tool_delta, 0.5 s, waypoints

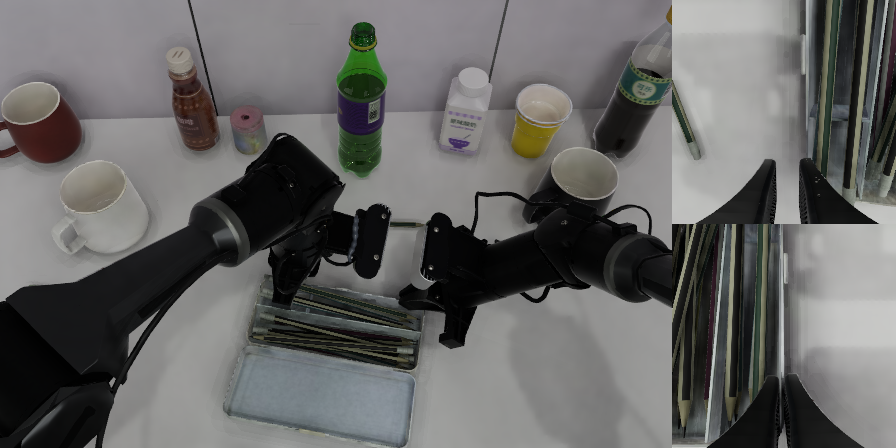R 81 680 337, -65 75 12, 19 0 98, 2. L -52 644 367, -6 98 20, -21 18 -96, 11. Camera 713, -1 84 55, 100 1 0

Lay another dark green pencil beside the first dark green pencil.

R500500500500500500499 L501519506497497504499
